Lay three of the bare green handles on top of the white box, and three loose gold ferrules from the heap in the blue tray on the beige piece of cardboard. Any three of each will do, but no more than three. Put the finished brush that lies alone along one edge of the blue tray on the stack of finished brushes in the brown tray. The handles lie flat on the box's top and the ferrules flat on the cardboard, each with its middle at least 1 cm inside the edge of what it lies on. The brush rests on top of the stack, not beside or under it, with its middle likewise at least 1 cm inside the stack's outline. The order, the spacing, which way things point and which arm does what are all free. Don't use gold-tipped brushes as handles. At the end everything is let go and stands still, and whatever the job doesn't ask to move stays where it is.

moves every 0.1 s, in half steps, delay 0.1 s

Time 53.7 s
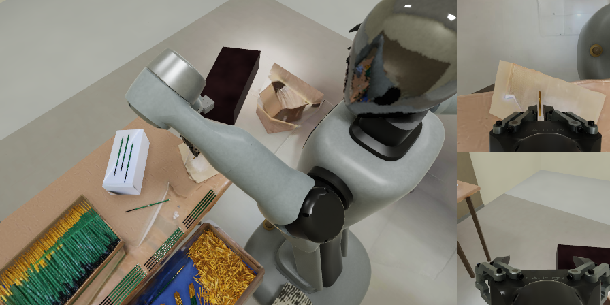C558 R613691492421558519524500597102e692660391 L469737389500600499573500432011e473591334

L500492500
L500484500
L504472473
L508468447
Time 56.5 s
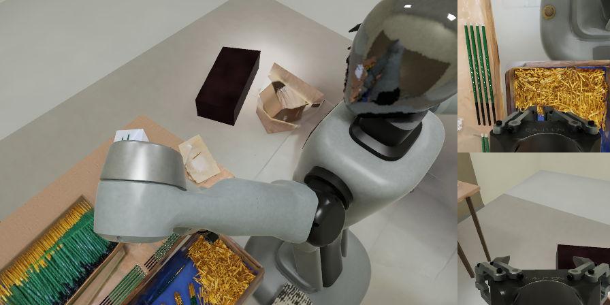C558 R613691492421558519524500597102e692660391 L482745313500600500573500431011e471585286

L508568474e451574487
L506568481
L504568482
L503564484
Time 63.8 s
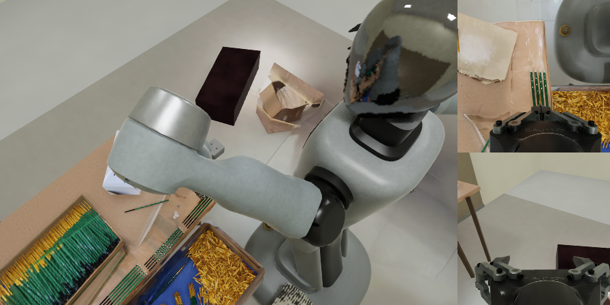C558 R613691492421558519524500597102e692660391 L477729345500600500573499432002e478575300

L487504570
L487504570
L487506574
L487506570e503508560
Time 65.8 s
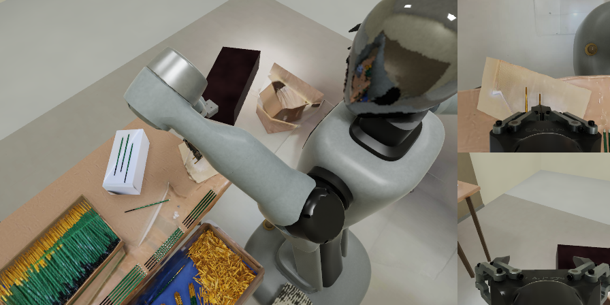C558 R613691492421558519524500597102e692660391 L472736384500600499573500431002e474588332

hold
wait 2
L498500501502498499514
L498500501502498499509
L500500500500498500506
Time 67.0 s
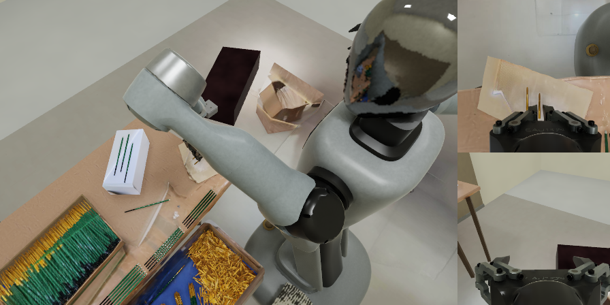C558 R613691492421558519524500597102e692660391 L472736384500600500573500432011e474588331

L506466448
L506476448
L509488444
L510492434
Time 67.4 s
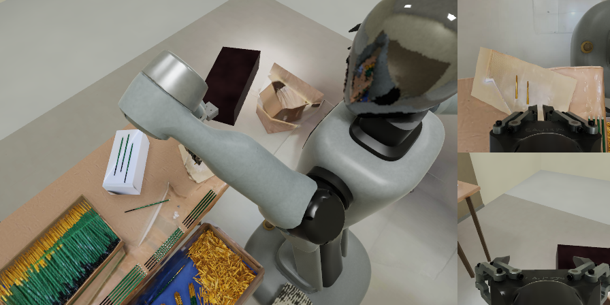C558 R613691492421558519524500597102e692660391 L472731376500600500573500432011e475583323

L510492427
L512494429
L511496427e516474461
L512496429e519474462
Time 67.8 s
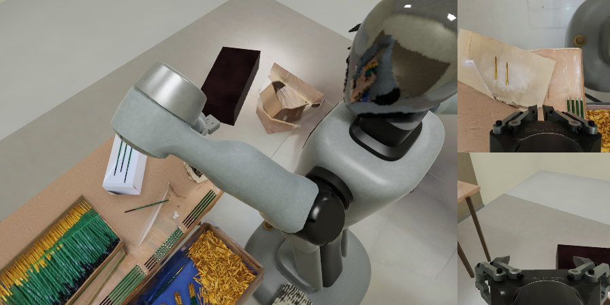C558 R613691492421558519524500597102e692660391 L474730363500600500573500432011e475579313

L511496425
L513496424
L514496428
L515494430
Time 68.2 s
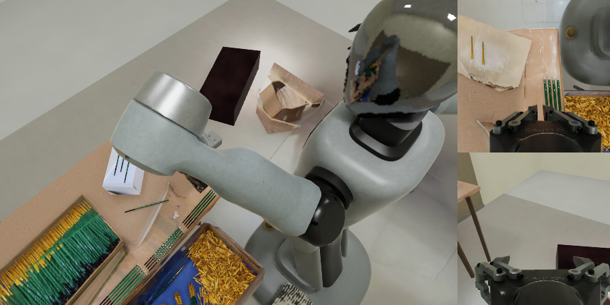C558 R613691492421558519524500597102e692660391 L475729348499600500573500432011e478575304

L511494427
L512496429
L515504430
L517510429
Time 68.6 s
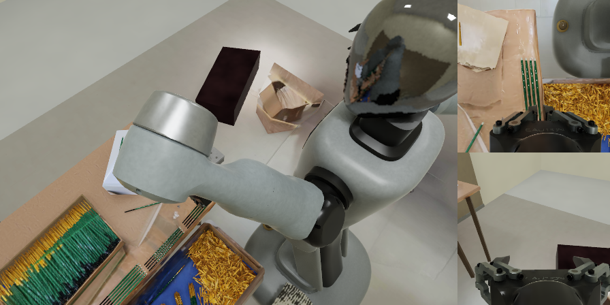C558 R613691492421558519524500597102e692660391 L477728334499600500573500432011e481573294

L517512431e505504452
L516526440e491516461
L517540444
L520544445
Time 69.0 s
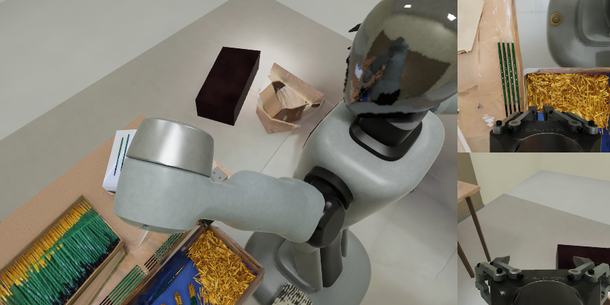C558 R613691492421558519524500597102e692660391 L479732322499600500573501432011e481574287

L521550455
L519560462
L518562465
L513562470
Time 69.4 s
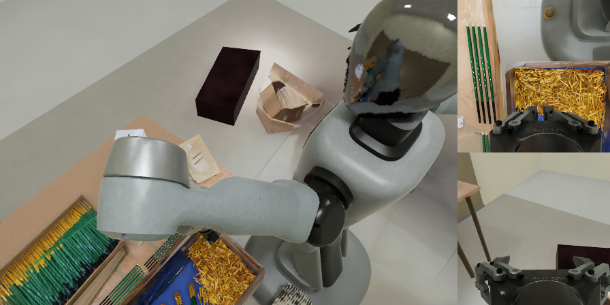C558 R613691492421558519524500597102e692660391 L483743313500600500573500432011e473583286

L512564473e450572483
L511562475e456572481
L510564478
L506566481
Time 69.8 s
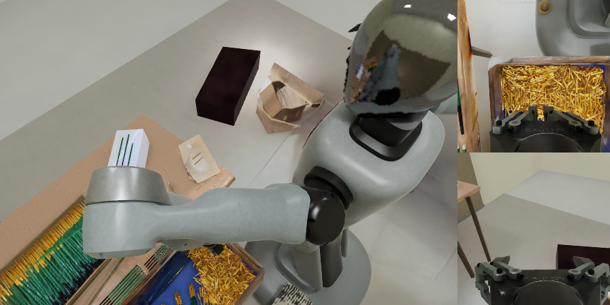C558 R613691492421558519524500597102e692660391 L486756308500600500573500432011e464597284

L506562481
L501538489
L498530494
L497532499e484534516
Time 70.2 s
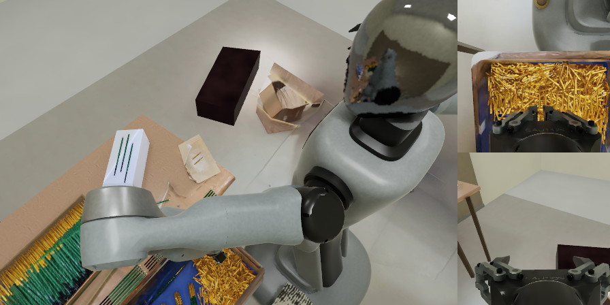C558 R613691492421558519524500597102e692660391 L487766305500600500573500432011e458609283

L499532496e485532520
L497526499
L497520499
L497516499
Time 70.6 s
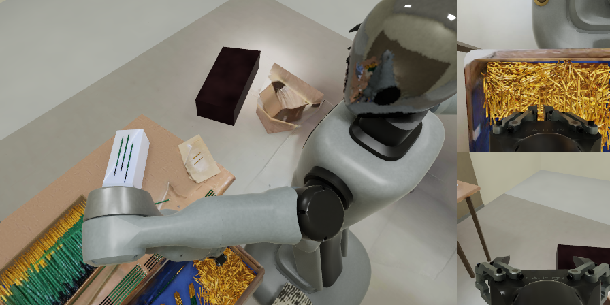C558 R613691492421558519524500597102e692660391 L487772304500600500573500432011e455614285

L497514499
L497514499e494512519
L497514499e493510523
L498512501
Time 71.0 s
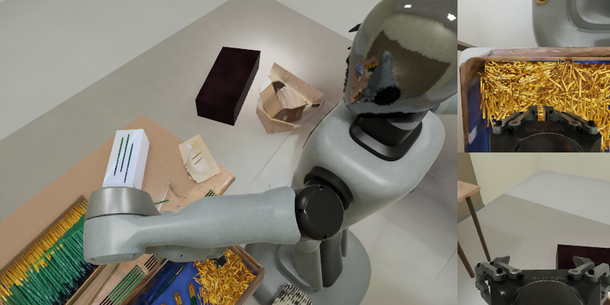C558 R613691492421558519524500597102e692660391 L487775303500600500574500432011e454617287

L498510501
L498504501
hold
hold
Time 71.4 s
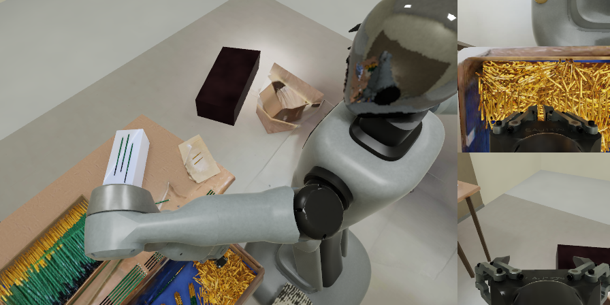C558 R613691492421558519524500597102e692660391 L488776303500600500573500432011e454619288

hold
L498506501
L497510499
L497512499
L498508501
L498508501
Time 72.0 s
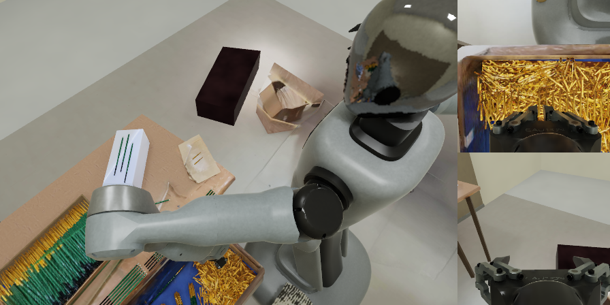C558 R613691492421558519524500597102e692660391 L487778303500600500573500432011e453621289

L500508500e497506516
L500508500e496506518
L500508500
L500506500
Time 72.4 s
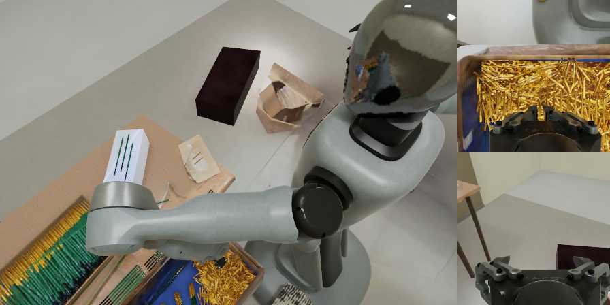C558 R613691492421558519524500597102e692660391 L487779303500600500574500432011e453622291

L500504500
L498504501
L500506500
L500504500
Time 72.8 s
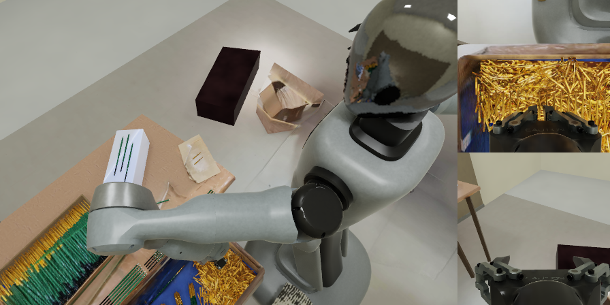C558 R613691492421558519524500597102e692660391 L487780303500600500574500432011e452623291

L500504500e497502516
L498504501e497502518
L500500500
hold
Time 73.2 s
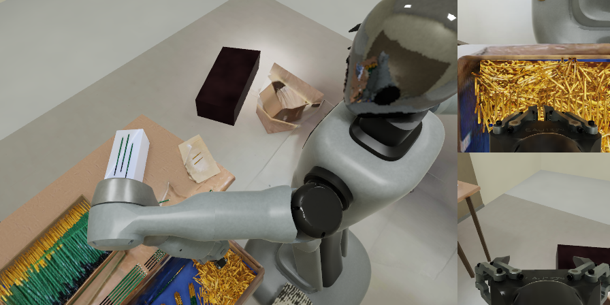C558 R613691492421558519524500597102e692660391 L487781303500600500574500432010e452623293

L500498500
L500496500
hold
L500498500500500500490
L500498500500500500490
